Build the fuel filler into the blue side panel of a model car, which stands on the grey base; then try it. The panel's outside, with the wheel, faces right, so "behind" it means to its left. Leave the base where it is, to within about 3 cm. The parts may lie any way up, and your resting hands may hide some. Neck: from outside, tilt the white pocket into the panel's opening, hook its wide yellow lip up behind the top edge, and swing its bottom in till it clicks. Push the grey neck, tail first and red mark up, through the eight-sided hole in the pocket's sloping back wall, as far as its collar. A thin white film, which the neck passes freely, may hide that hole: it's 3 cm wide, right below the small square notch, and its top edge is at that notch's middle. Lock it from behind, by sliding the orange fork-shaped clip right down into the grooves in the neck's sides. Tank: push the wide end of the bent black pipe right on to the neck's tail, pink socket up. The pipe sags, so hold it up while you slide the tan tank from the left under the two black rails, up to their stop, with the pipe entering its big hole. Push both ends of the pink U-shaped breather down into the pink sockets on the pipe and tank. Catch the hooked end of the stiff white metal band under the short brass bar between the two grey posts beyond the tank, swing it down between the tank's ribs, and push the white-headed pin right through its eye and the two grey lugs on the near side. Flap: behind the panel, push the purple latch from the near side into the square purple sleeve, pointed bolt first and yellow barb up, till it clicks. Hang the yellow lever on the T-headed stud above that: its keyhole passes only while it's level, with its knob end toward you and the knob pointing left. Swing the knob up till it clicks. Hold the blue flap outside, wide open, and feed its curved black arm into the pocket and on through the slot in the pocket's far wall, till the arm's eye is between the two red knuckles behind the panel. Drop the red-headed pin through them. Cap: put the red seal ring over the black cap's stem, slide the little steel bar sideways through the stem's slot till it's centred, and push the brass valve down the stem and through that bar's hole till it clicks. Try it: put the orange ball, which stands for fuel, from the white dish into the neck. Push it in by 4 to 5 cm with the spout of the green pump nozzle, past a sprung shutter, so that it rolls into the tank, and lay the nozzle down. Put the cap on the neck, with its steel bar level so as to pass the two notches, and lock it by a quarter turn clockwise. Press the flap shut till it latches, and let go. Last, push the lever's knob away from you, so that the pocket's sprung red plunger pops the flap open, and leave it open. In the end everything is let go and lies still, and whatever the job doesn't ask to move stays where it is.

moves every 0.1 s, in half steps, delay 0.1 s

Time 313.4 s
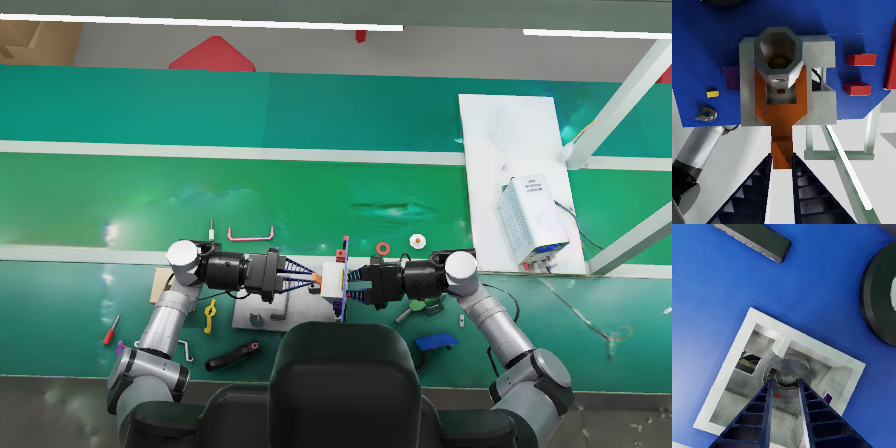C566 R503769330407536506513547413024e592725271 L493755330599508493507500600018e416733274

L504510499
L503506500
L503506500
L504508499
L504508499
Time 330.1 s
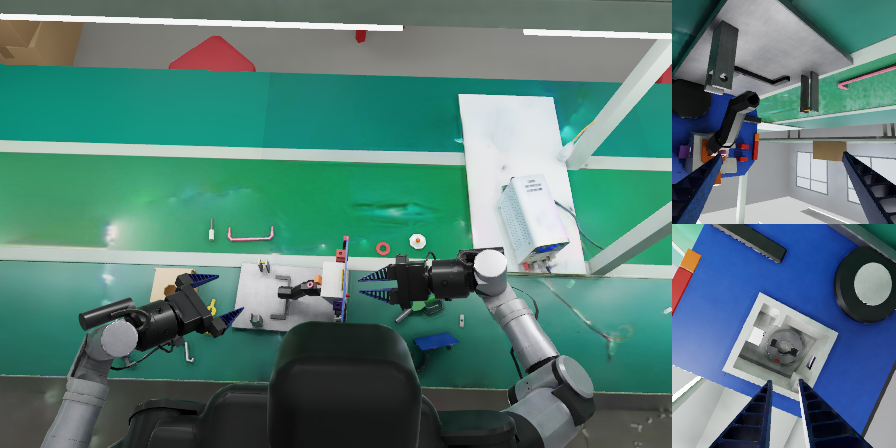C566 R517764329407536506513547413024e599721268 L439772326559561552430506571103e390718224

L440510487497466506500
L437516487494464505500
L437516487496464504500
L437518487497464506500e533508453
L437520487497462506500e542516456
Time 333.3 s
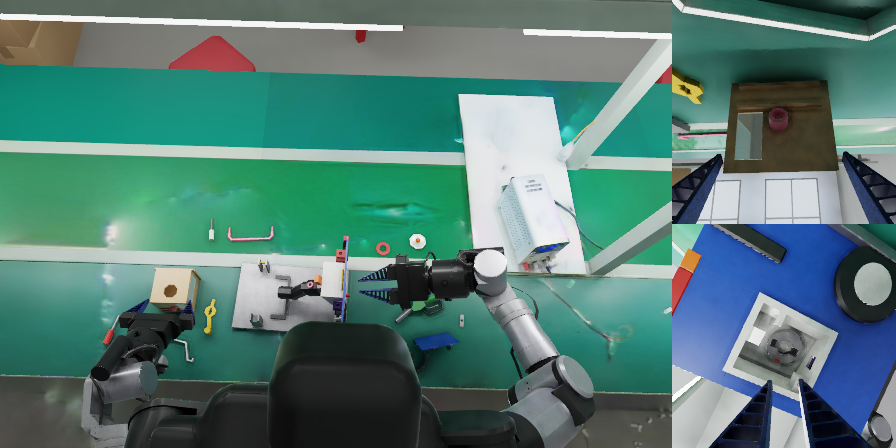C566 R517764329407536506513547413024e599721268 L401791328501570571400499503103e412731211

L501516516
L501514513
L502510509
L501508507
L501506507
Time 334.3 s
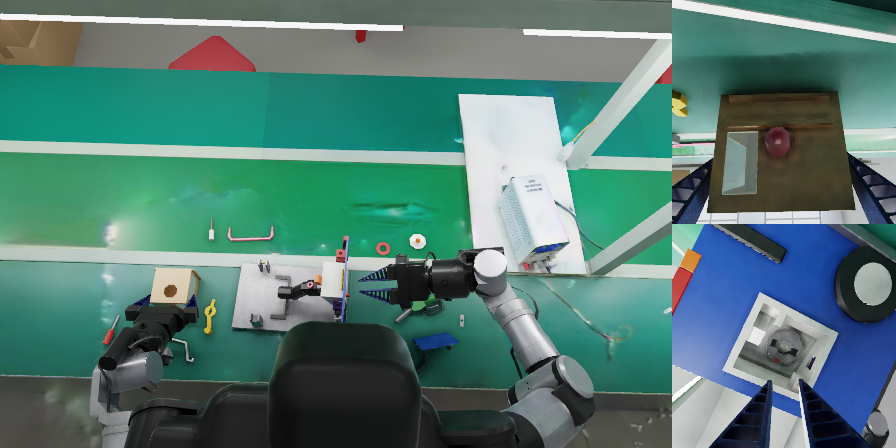C566 R517764329407536506513547413024e599721268 L401796332501570571400499502103e413734216

L501500501499500499460
L501500501500500500460
L499500501500500500460
L501500501500500500460
hold
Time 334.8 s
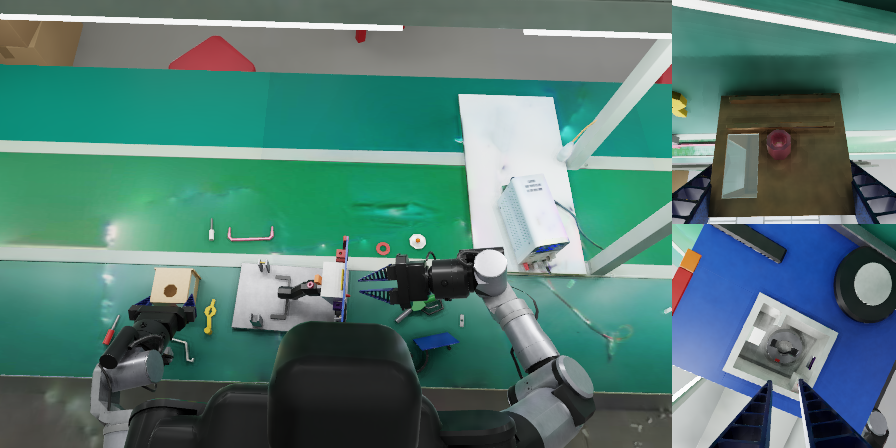C566 R517764329407536506513547413024e599721268 L401796332501571571400499502090e413734216

hold
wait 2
L500472500
L500446500499502501490
L496448504491508511490
L498466504482514516490
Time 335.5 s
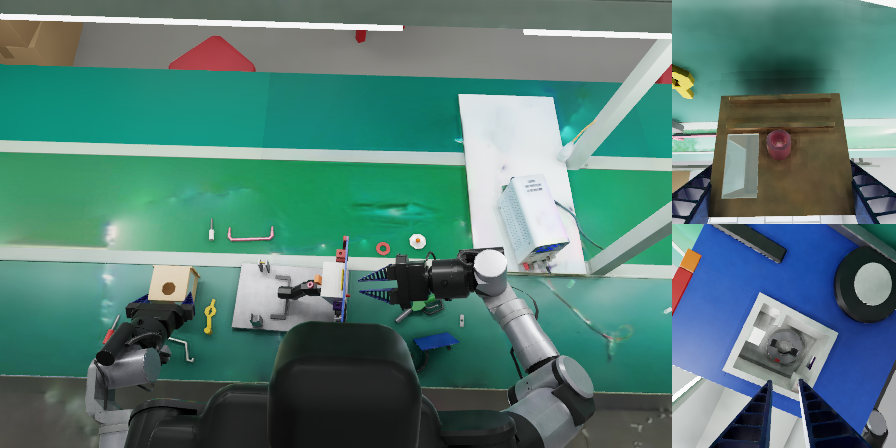C566 R517764329407536506513547413024e599721268 L401789331501574567400497505090e410733218

L502472509478518517490
L500476508477520519490
L502478509478520520490
L501480507476518522490e466490561
L504480507475520520490
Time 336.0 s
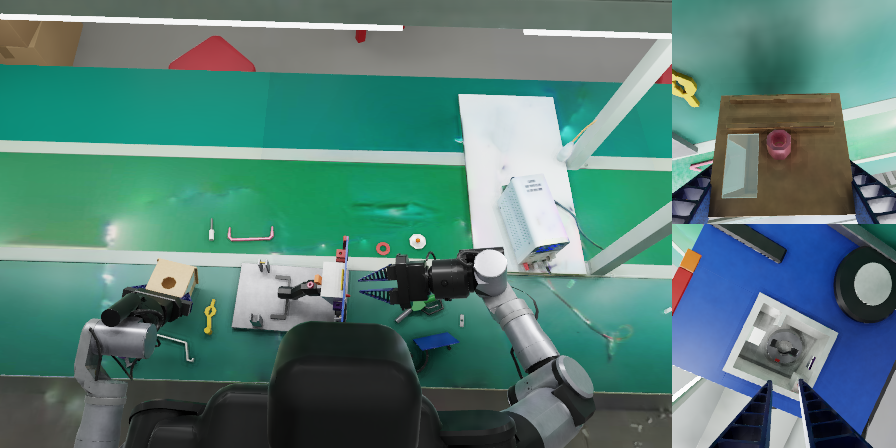C566 R517764329407536506513547413024e599721268 L401785332496588548404483523090e399729230

L504478510477520519490
L500482508477520519490
L500484506475520520490
L500486506475518520490
L501490507475518517490
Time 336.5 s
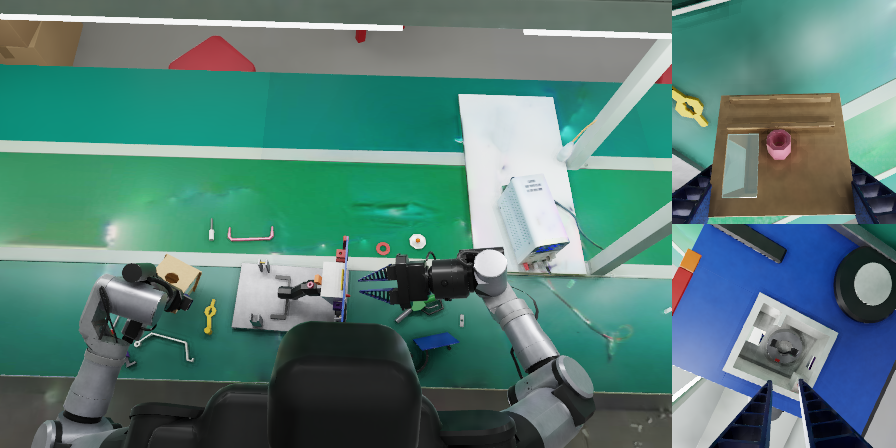C566 R517764329407536506513547413024e599721268 L402780333487595528414475545090e393724249

L501492507474520519490
L500492506475520520490
L501496507475518520490e493460572
L498498504475518520490e494456571
L494498505475520520490
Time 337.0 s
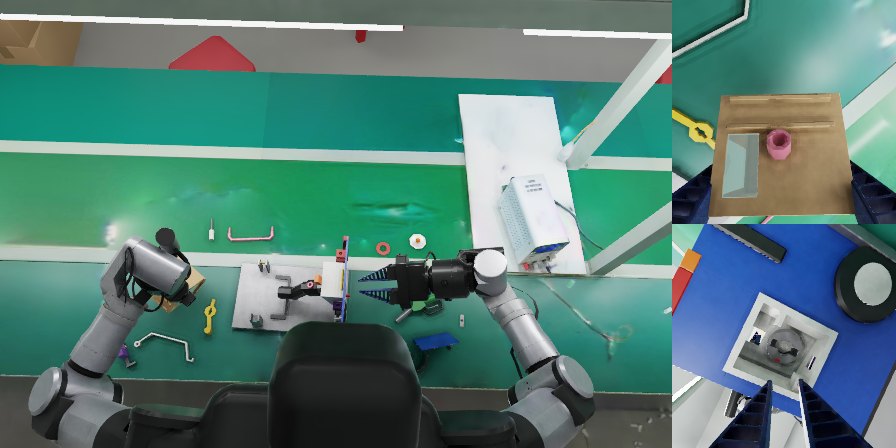C566 R517764329407536506513547413024e599721268 L402779334473596509428474565090e392717268

L498502504474520519490
L500504506475518520490
L498506504474518522490e526470563
L498508504472518520490e527468562
L493504507476518522490
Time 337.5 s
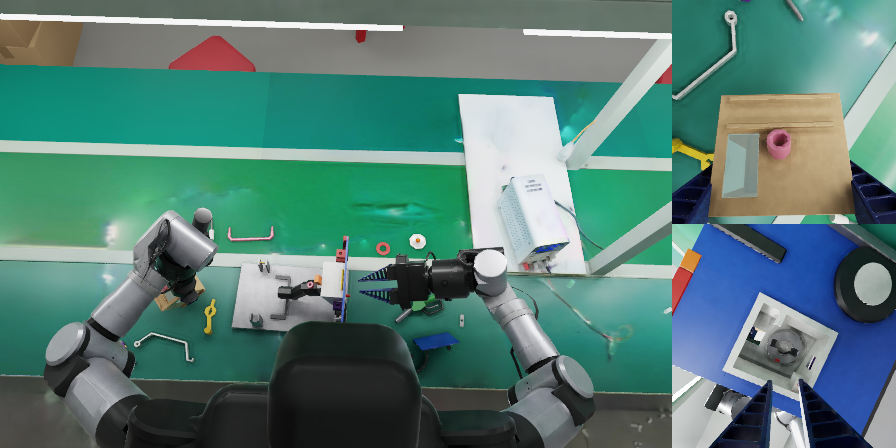C566 R517764329407536506513547413024e599721268 L402781334456590492446481582090e399712283

L498508504475518520490
L498508504472518520490
L496506504474518522490
L496506504475518520490
L497512503478514517490
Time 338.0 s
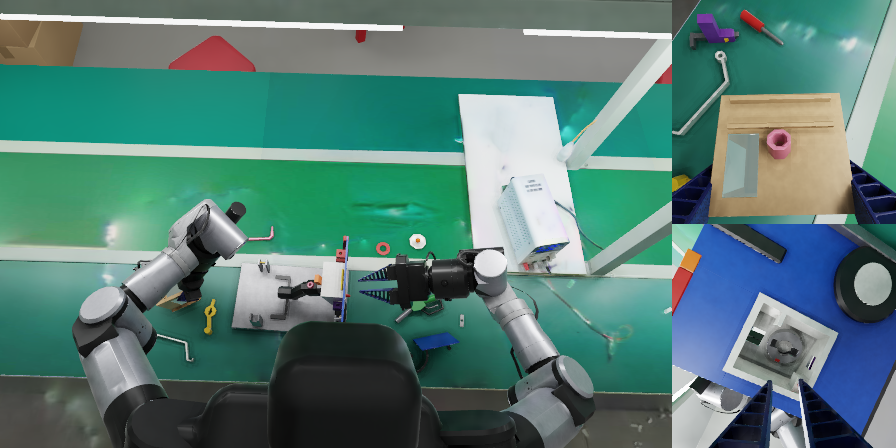C566 R517764329407536506513547413024e599721268 L403783335439577481464494593090e410709295

L494516503482512516490
L494518500490506509490e535494520
L497516500e516486515
L491508505
L494508500
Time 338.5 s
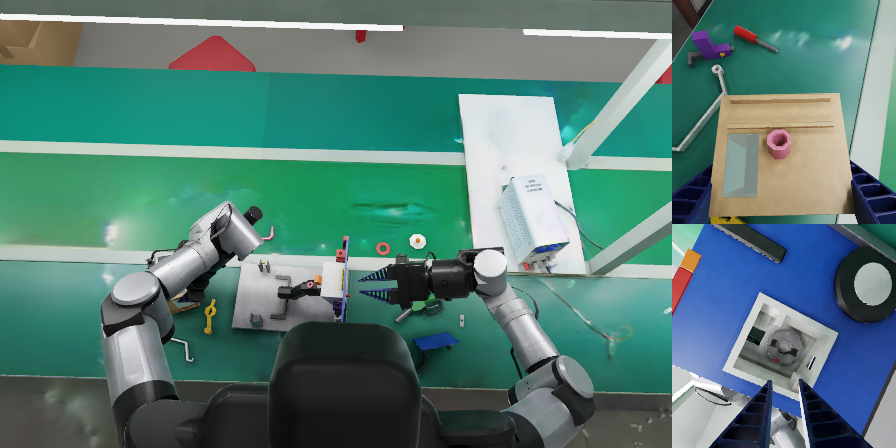C566 R517764329407536506513547413024e599721268 L402788336433571478469500595090e418708300

L497510500
L497510500
L497510497e508490509
L497508497e508486512
L491500505
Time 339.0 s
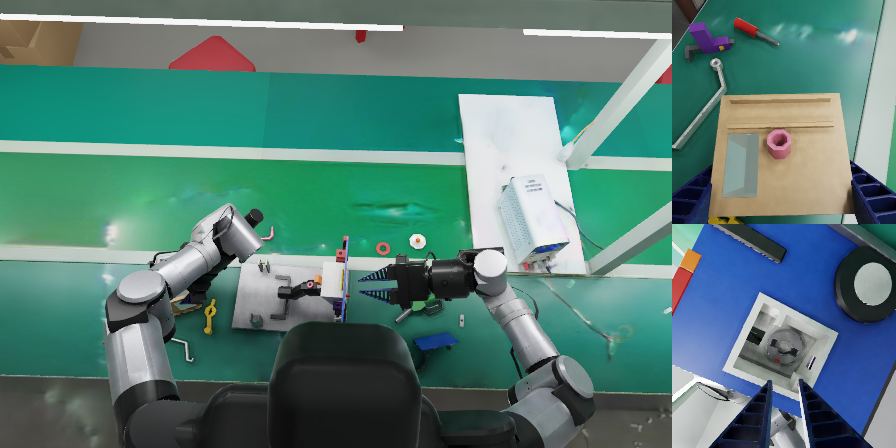C566 R517764329407536506513547413024e599721268 L403790335433571478469500595090e420708301

L494498503
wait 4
L497502500
L497506500
L500508500
L500510500
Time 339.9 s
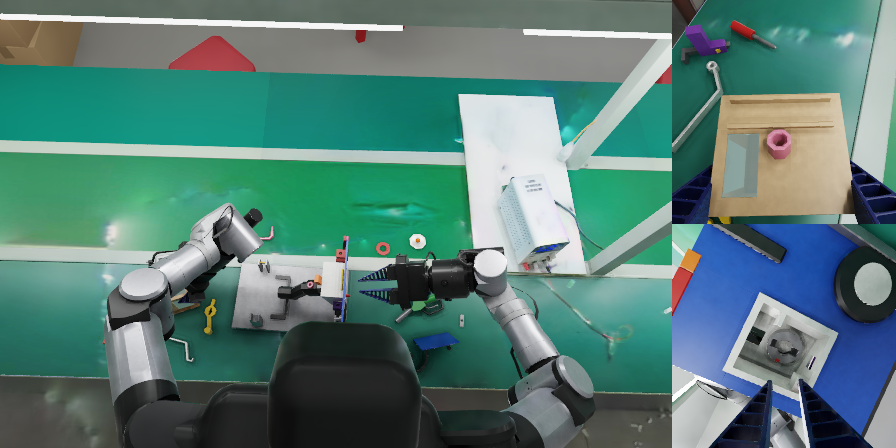C566 R517764329407536506513547413024e599721268 L402791336433571478469500595090e420707302

L499510499
L499510499e507490507
L500500500
hold
hold
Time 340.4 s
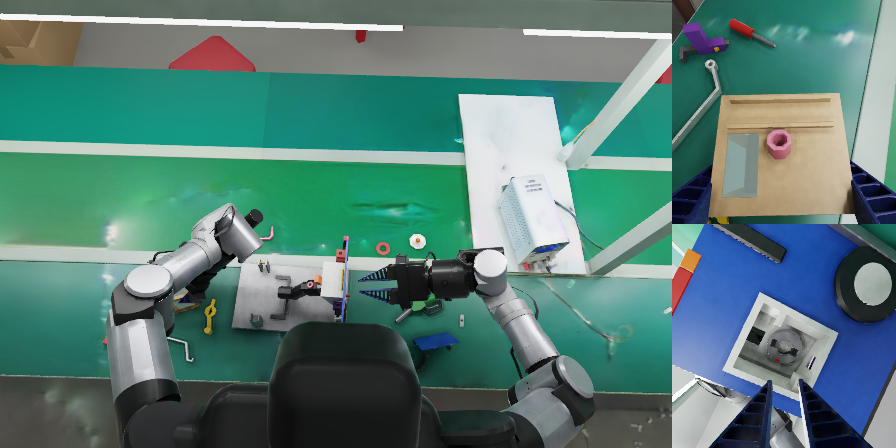C566 R517764329407536506513547413024e599721268 L402791336433571478469500595090e421706303

hold
hold
L500502500500498500514
L500502500500500500514
L503502500500500500512
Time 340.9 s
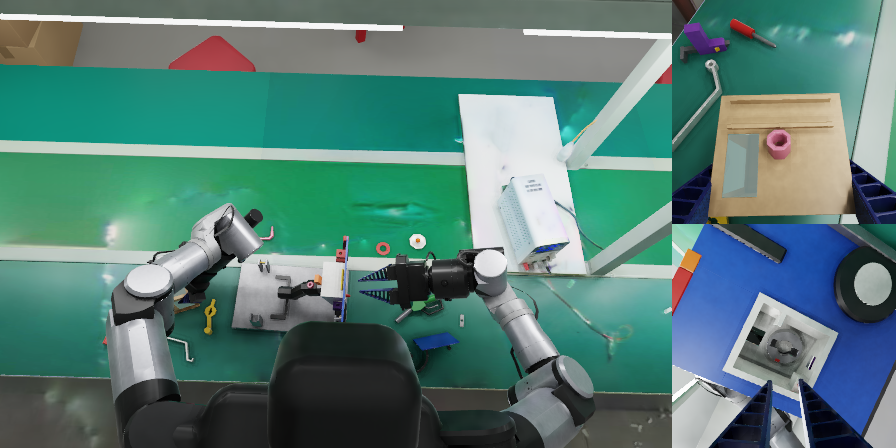C566 R517764329407536506513547413024e599721268 L402791336433571478469500595101e421706303

hold
hold
hold
hold
L500498500505500485500
L500498500511500468500
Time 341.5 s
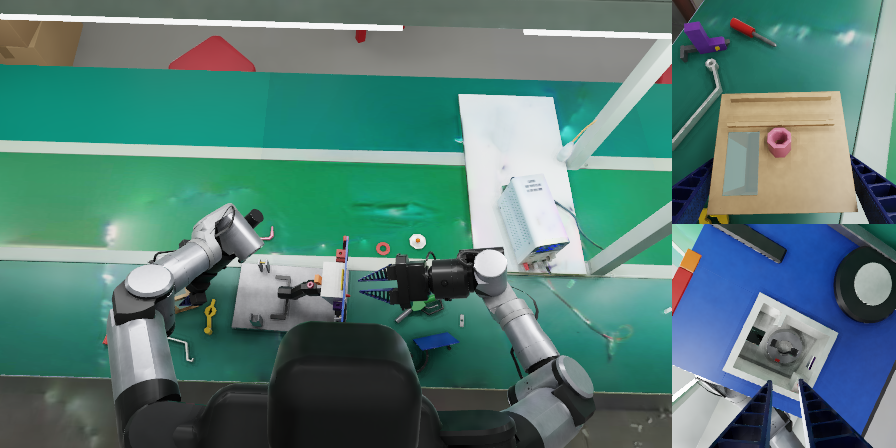C566 R517764329407536506513547413024e599721268 L403791336436574479469500595103e417704301

L496496498513500464500
L504498496512502462500
L503498497512502462500
L503496497512500462500
L503496497510500464500
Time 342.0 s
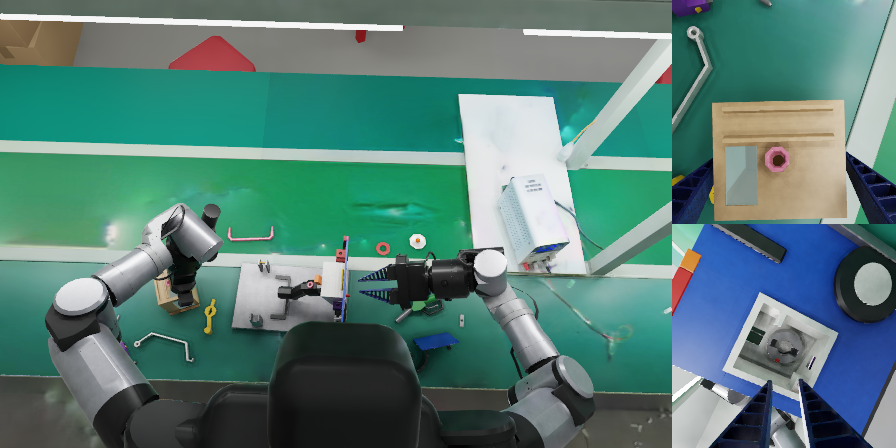C566 R517764329407536506513547413024e599721268 L402790336466593489468500595103e397696291

L499498499511500465500
L497500497513500464500
L497498497513500464500
L497498497511500465500
L497500497511498465500
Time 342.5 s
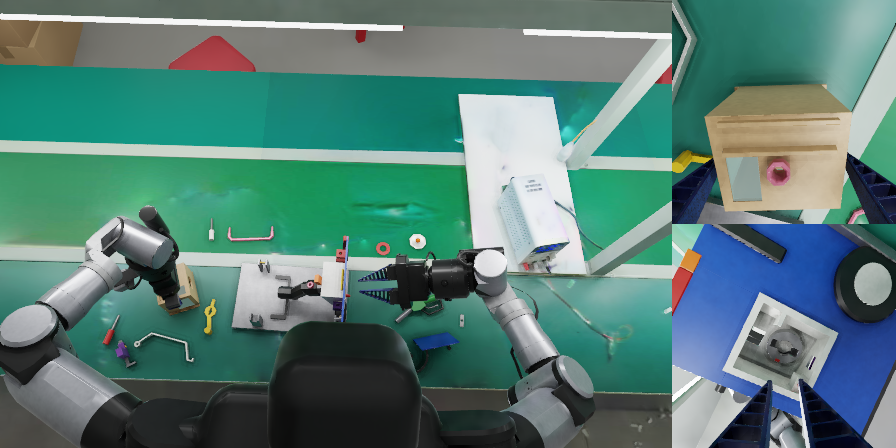C566 R517764329407536506513547413024e599721268 L404790336503600502470499595103e385691278

L493502498511498465500
L492502497511498465500
L490502498511496465500
L490504498511496465500
L493504498511498465500
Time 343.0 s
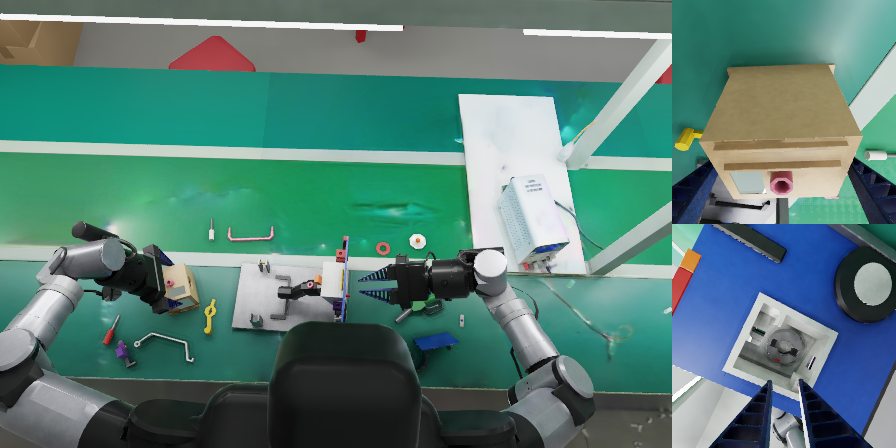C566 R517764329407536506513547413024e599721268 L404790337534593512470499595103e382693271

L494504497509498465500
L492502500504496480460
L492502500502496496460
L500498500501500499460
L500498500500500500460
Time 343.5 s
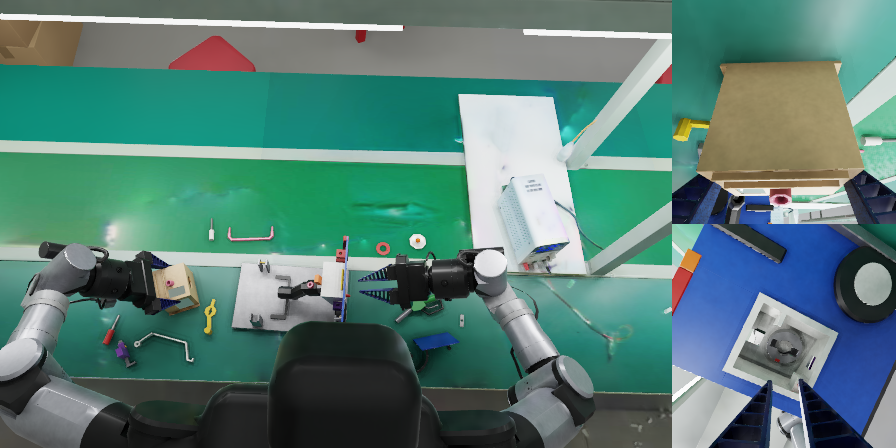C566 R517764329407536506513547413024e599721268 L403790336547587516469499595090e383699270

L500500500500500500460
hold
hold
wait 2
R489458502496506487535 L503474500
R477416502493510474535 L506448500
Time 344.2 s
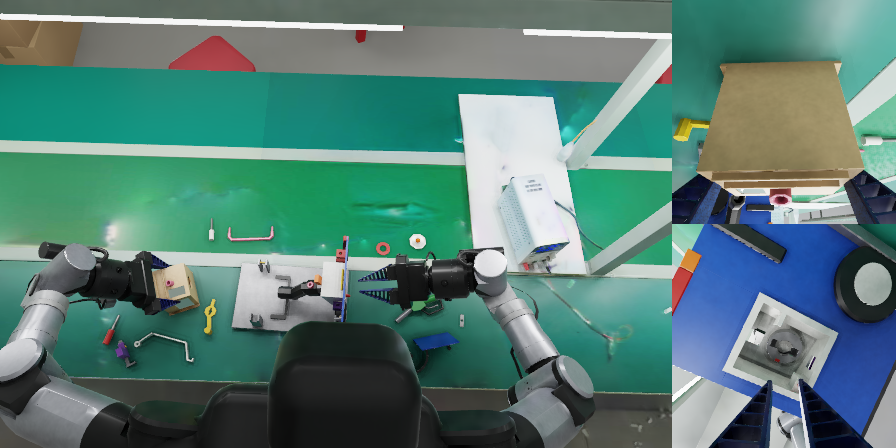C566 R517761330409540508511544411038e601717268 L403788336547587516469500595090e382698269

R468406494495506474521 L518460502500506500490
R469424493495504474500 L534486499500510500490
R478446493497504481500 L533494497499508499490
R476458498497506479500 L534492499500510500490
R473468497491508470500 L543492499500512500490
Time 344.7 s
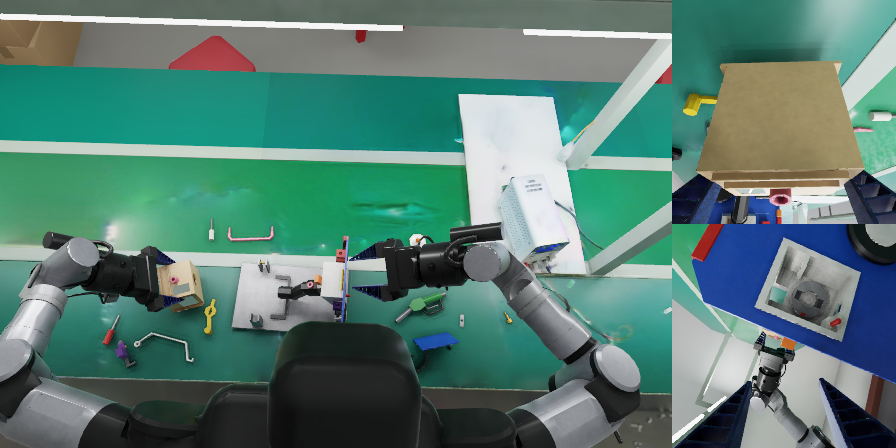C566 R511744330421560511512534407058e609700273 L409783336548587513475500597090e381694269

R466474499494508467500 L554494499501514499490
R468490497494508467500 L555496498500514500490
R468496494492508467500 L558496498500516500490
R468496497492510467500 L558496498500516500490
R469494499492510467500 L560496497499516499490
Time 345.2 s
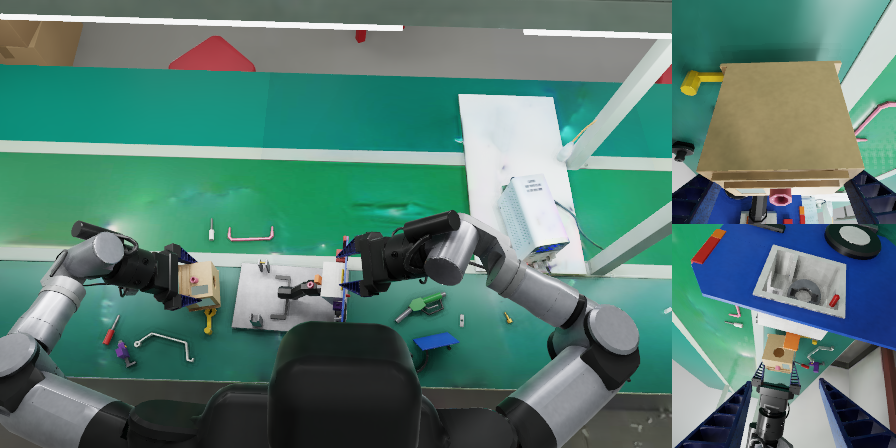C566 R504741330445582512510521403058e601687288 L423782335549587506488500599090e382695272

R469494499492508467500 L558496495499516499490
R470496503492510467500 L558496498500514500490
R471496504492512467500 L557498497500514500490
R471506504492512467500 L557498497501514499490
R473518506492512467500 L555498498500514500490
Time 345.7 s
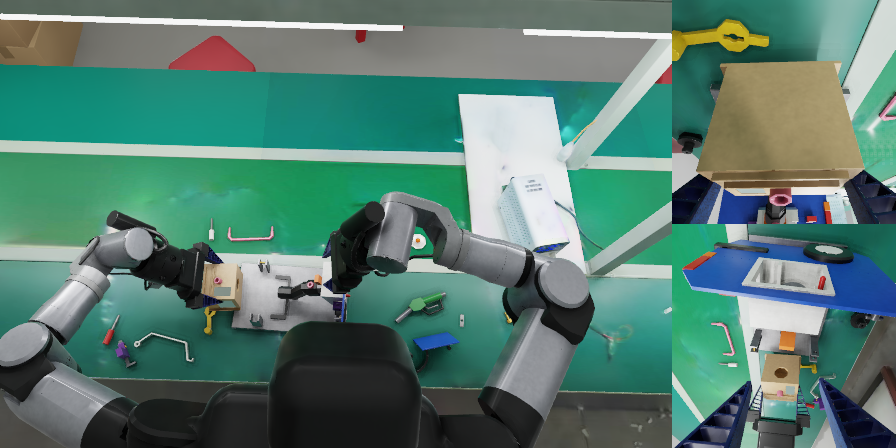C566 R496741330473596508504510401058e581681303 L438781334550587500501500600090e385697276

R476542503492510467500 L552506498500510500490
R479556506493510471500 L547512498500506500490e515524511
R486548502495508480500e434520511 L531512496e513522505
R491538502495506486500e453520505 L524508497
R490536501495506488500 L517508498
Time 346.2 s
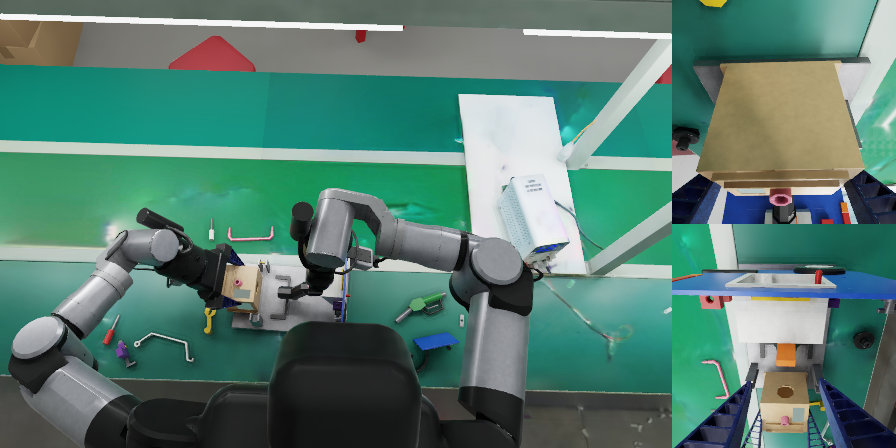C566 R491752330495600503498503400058e561681309 L447784334549587497506500600090e389701279

R494534503498504489500 L517508498
R496526501498504491500 L513506499
R497520503499504493500 L511504500500502500490
R497516503500502494500 L510502502
R497512500499502496500 L507502502
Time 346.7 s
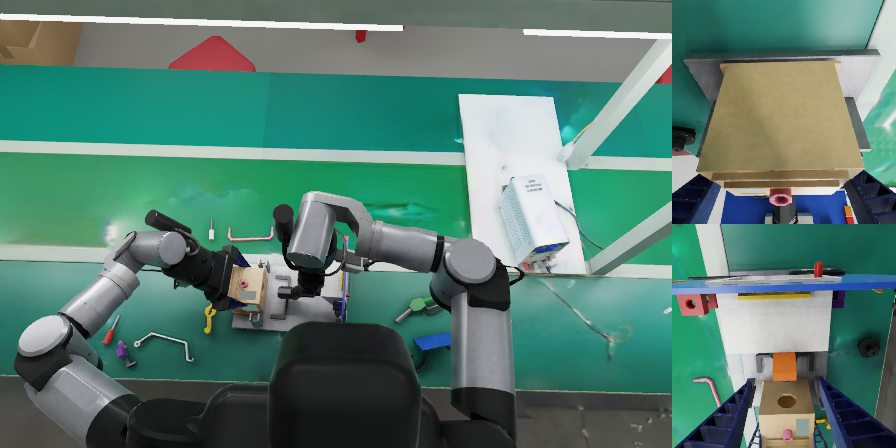C566 R489759331503600501495501400058e553684309 L451785334550587496507500600090e390702280

R499510501 L504504499
R499510501499502496500 L506504500
R499510501 L506502500
R499510501499500496500 L506502500
R499508501 L504502502
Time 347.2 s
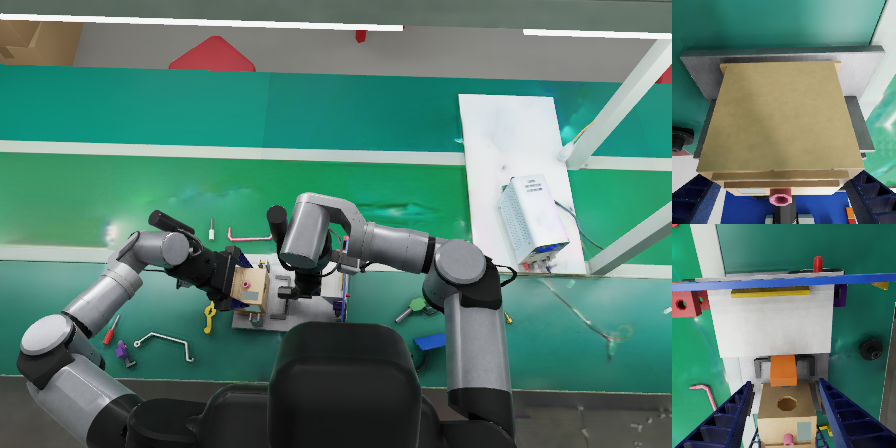C566 R489761331506600500494500400058e550685309 L451786333549587496507500600090e390703280

R499504501 L506500500
hold
hold
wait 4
R501522499501500499495
R501540499501500499495
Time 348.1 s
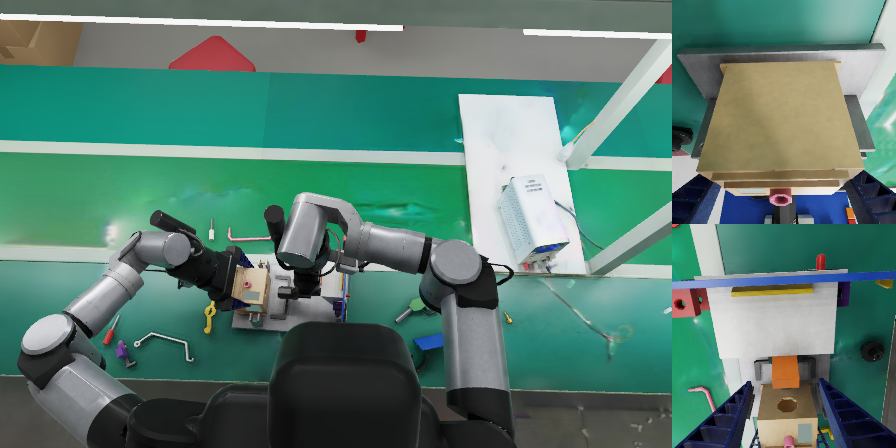C566 R489763331507600501494501400057e549686309 L452786333550587496507500600090e390703280

R503542494
R504532499
R501526499
R501522499
R501518499
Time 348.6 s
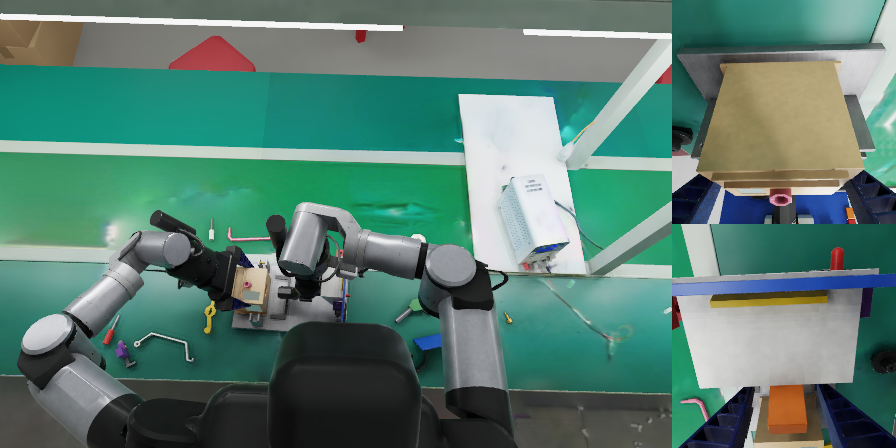C566 R489771331507600500494501400054e549690308 L452786333550587496507500600090e390703280

R501514499
R500514497
R501514499
R501514499
R500512500
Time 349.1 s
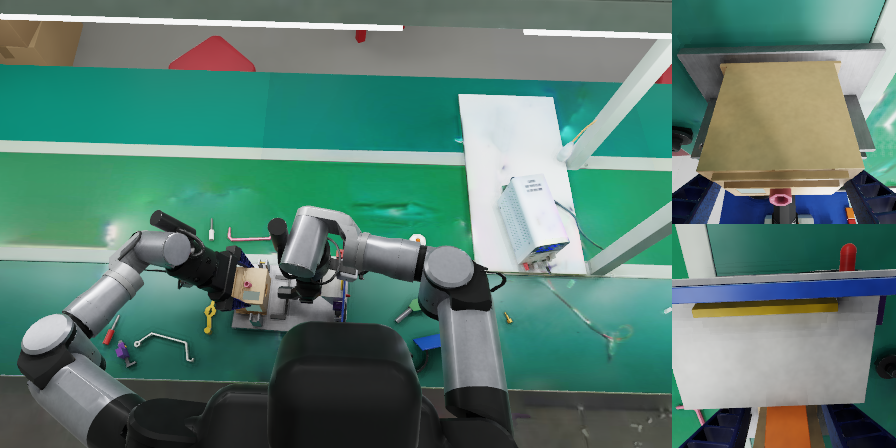C566 R489774331507600500494501400054e549691308 L452786333550587496507500600090e390703280

R499508499499498501460
R500504497499500501460
R501502499500502500461
R501502501500500500464
R503502500500500500464
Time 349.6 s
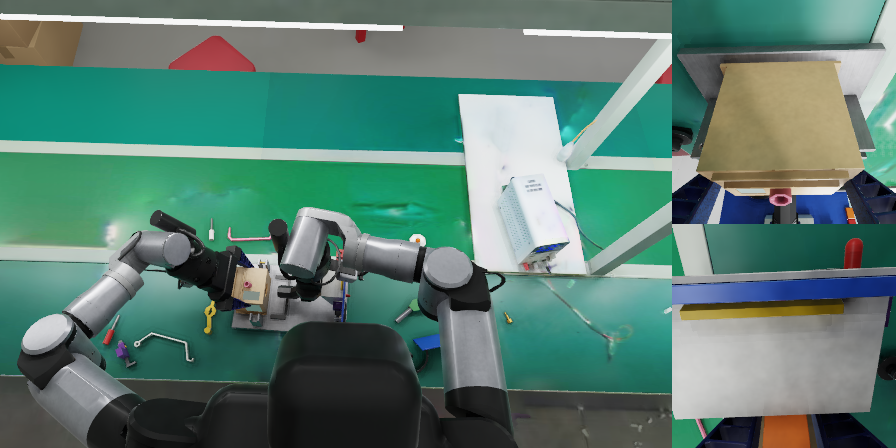C566 R489775331506600500495500400037e549692308 L452786333550587496507500600090e390703280

R503502500500500500464
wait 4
R500500500501500504490
R500498500500500508490
R500496500500500511490
R500496500501500510490
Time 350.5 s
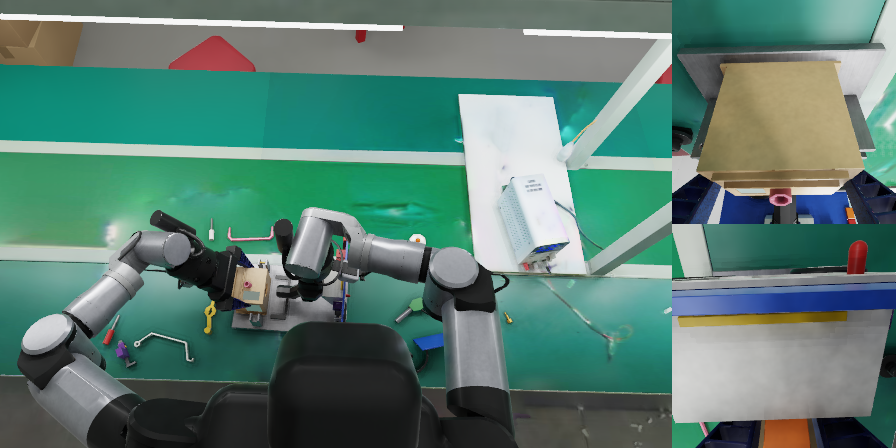C566 R489775331500600500495500400037e552692308 L452786333550587496507500600090e390703280

hold
hold
hold
hold
L503502500500500497490
L506504500
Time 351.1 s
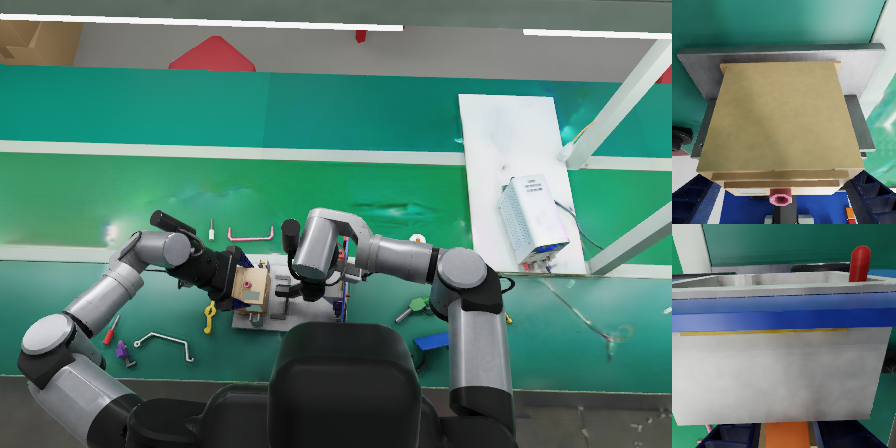C566 R489775331499600501495501400037e554693308 L453786334550586496507500600090e391703280

L506506500
L506504500
L507502499
L506500500
L507500499
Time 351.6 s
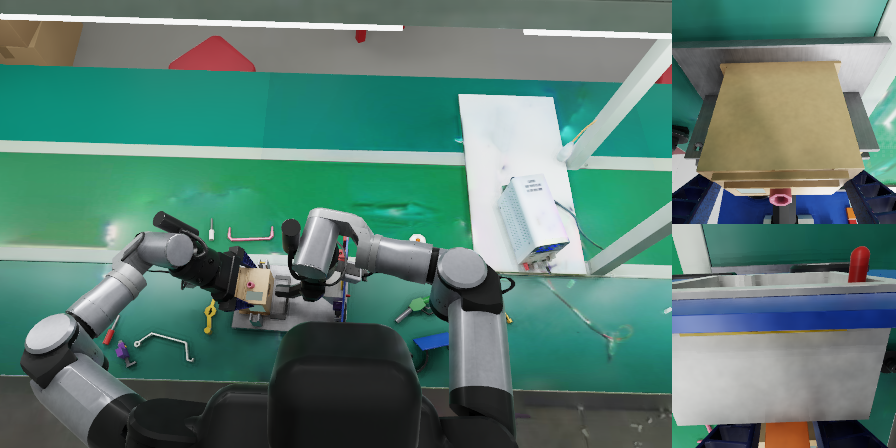C566 R489775331499600501495501400037e554693308 L454787333551586496507500600090e391704281

L507500499
L510498499
L510500499
L506500500
L507498499
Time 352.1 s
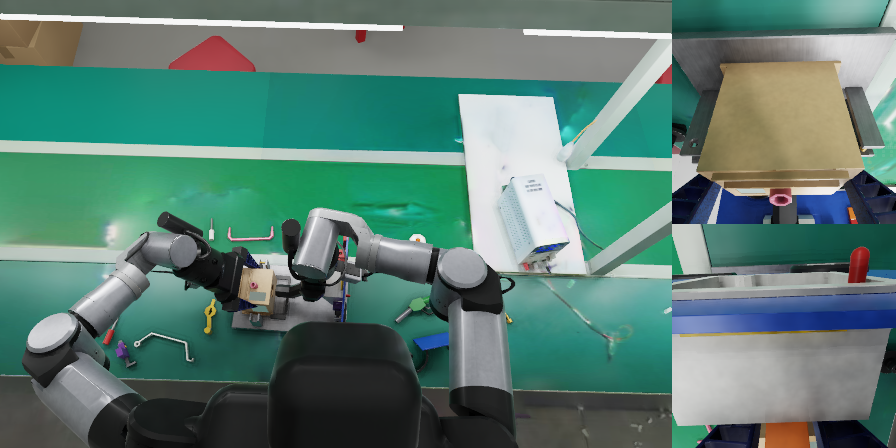C566 R489775331499600501495501400037e554693308 L456787333550586496507500600090e392704281

L510498499
L511498500
L511498500
L511498500
L510498499
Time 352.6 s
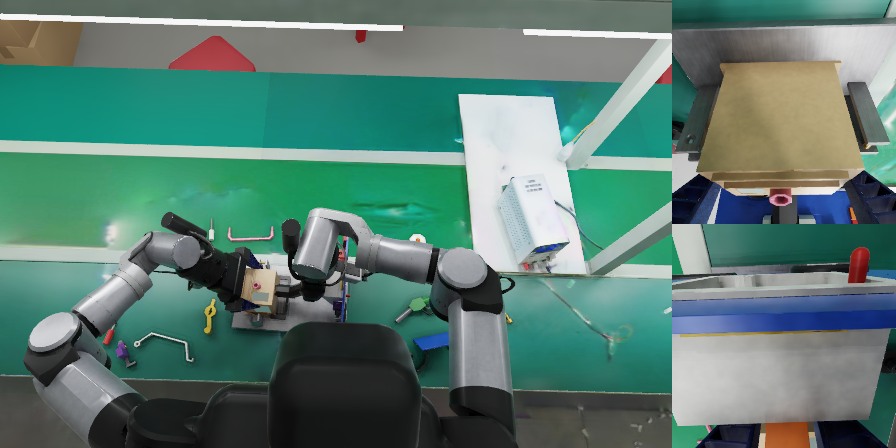C566 R489775331499600501495501400037e554693308 L458787333550586496507500600090e392705282

L510498499
L511498500
L511498500
L511498500
L513498499
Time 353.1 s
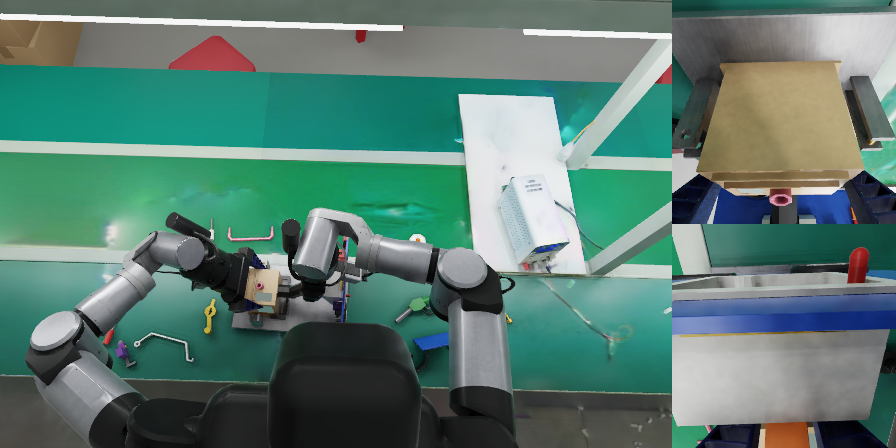C566 R489775331499600501495501400037e554693308 L460787333550587496507500600090e392705282

L513498499
L516498499
L517498501
L500500500500500500490
hold
